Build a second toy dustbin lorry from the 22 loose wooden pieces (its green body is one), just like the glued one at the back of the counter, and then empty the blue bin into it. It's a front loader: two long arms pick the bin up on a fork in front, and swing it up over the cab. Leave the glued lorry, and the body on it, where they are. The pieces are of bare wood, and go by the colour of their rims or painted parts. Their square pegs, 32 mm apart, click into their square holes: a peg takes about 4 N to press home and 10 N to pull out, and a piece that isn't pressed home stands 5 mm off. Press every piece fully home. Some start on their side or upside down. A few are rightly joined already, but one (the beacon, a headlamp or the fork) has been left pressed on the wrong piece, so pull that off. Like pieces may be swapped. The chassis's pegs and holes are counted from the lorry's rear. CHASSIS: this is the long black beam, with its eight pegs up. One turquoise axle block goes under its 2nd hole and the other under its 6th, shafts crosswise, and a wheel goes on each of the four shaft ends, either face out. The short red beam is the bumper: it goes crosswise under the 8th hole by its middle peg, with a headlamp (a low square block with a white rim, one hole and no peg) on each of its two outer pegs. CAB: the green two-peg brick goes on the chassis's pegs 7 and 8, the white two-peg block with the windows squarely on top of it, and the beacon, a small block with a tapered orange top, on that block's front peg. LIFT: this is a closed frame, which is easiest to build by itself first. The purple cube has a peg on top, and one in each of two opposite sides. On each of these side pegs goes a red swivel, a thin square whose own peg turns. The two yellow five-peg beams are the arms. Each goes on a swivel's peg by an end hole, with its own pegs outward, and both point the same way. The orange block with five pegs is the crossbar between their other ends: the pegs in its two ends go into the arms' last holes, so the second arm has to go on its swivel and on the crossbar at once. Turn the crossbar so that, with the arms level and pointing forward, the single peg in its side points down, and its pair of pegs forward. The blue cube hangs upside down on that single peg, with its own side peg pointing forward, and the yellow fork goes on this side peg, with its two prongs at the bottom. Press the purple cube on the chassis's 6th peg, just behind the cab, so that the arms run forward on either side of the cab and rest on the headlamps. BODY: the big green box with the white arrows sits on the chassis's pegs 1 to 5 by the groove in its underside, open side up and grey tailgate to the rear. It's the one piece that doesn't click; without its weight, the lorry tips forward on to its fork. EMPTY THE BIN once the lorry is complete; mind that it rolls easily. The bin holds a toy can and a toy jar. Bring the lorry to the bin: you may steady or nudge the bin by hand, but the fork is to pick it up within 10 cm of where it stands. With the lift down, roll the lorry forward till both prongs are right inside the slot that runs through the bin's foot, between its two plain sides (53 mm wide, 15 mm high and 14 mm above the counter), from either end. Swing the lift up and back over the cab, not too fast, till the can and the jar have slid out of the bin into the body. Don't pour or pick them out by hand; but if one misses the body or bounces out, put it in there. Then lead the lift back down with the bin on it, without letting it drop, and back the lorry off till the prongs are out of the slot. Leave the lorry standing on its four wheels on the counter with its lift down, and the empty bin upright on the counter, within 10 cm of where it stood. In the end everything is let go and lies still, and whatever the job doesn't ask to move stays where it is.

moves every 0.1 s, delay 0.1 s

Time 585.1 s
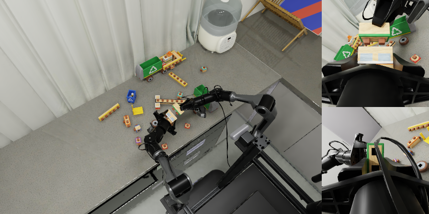C558 R530760413406513470488573568031 L518766405539531587565557450063

R530484517509515509490
R532483521510518510490
R521490516507513507490
R509497510504507503490
R501502506
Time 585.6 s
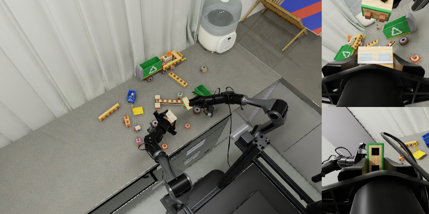C558 R541753418401504488493564577031 L518766405539531587565557450063

R499504504
R498504503 L502496503499503507490
R498504503 L504492506498506514490
R498504502 L506485511498507519490
R498503502 L505482513498506520490
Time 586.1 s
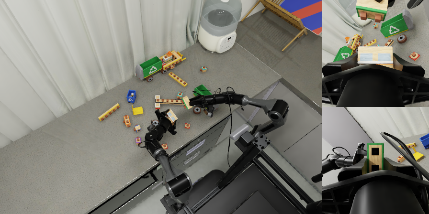C558 R541753418401504489494563577031 L520765406541538583555563445063

R499503502 L502487510499503515490
R499503501 L499488510500502514490
R499503501 L499488510500502513490
R499502500 L499487510500502513490
L498487509501501511490
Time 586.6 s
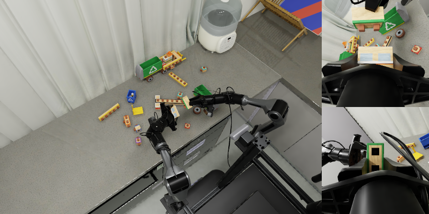C558 R540754419401504489494563577031 L522761410539548578538569438063

L498488508501501511490
L497488509502501512490
L496487509502501512490
L496486509502501513490
L495488507503500510490
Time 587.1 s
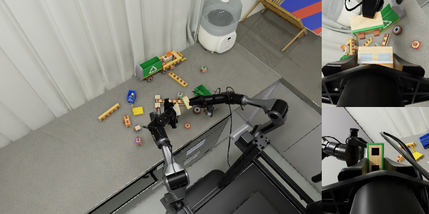C558 R540754419401504489494563577031 L524759411538556574524571434063

L494490506504499506490
L492491506504497504490
L492491506505497504490
L492490506505497503490
L492489506505497503490
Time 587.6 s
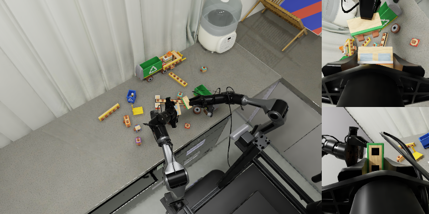C558 R540754419401504489494563577031 L525759411538558572521570432063

L492490506505497503490
L493493505504497503490
L495495503503498502490
L497497501
L499497500
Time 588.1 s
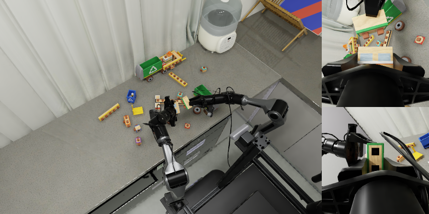C558 R540754419401504489494563577031 L523757413534556575521573435063

L500498500
L500498499
L500498499
hold
hold
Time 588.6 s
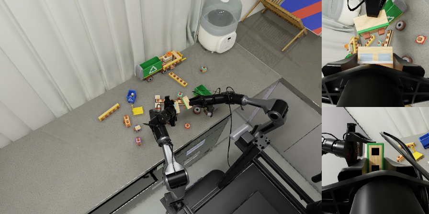C558 R540754419401504489494563577031 L523757413534556576521574436063

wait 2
L504499502
L507498503499499501490
L509497504
L508497505499498501490
L507498505
L507498505
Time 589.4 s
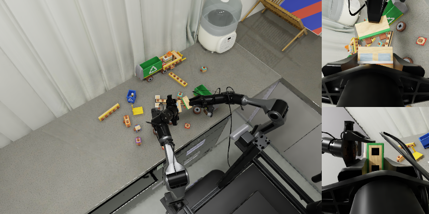C558 R540754418401504489494563577031 L526755414532557576520574436063

L507499505
L505500504
L502501504
L500502504
L499503504
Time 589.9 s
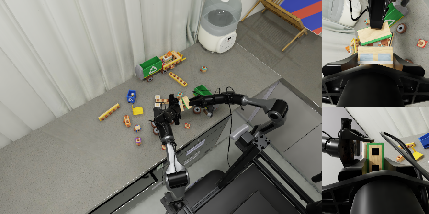C558 R540754418401504489494563577031 L528754414532557576520574436063

L499503504
L499503503
L499503503
L500501502
hold
hold
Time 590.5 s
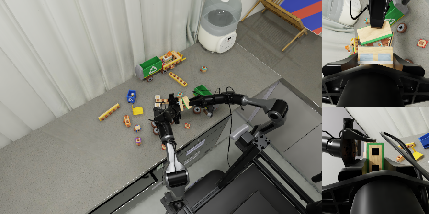C558 R540754418401504489494563577031 L528755415532557576520574436063

hold
L500502500
L501504500
L502506501
L502508500
L503510500
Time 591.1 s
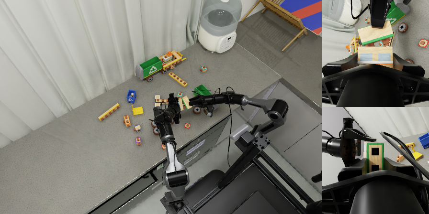C558 R540754419401505489495563577031 L528755416531557576521574437063

L504510500
L504510500
L505510499
L505508499
R500498499 L505507498
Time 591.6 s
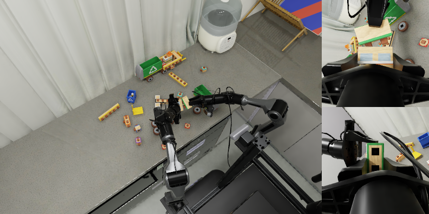C558 R540755419401505490496563577031 L527757417530557577520575437063

R501497498 L506507498501503495490
R501498498 L507508498503505490490
R500498498 L508508498504506487490
R500498498 L508507498504506486490
R500498498 L508506499505506485490
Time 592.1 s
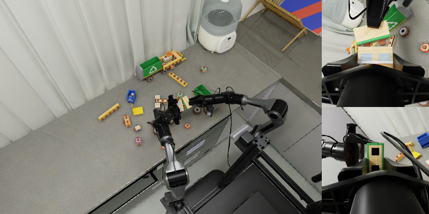C558 R540755420401505490496564577031 L529758417539549578526576440063

R500498499 L508506499505507485490
R500498499 L509506499505507484490
R500498498 L510506498504508484490
R500498498 L510505497502507488490
R500498497 L510504497501506492490
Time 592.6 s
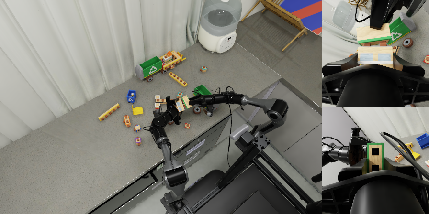C558 R540755420401505491496563578031 L529759418549534580536576446063

R500498497 L509501496499504494490
R500499497 L509499495499504495490
R500499497 L509497495496505494490
R500499497 L509495494493506493490
R500499497 L509495494492507493490
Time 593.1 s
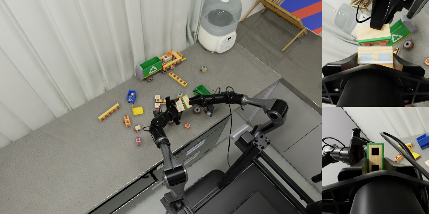C558 R540754420401505491496563577031 L530758418550535579536575444063

R500500497 L508496494493506493490
R500500497 L507498494500504495490
R500501498 L506499496505501497490
L506499496508500498490
L506499497509499499490
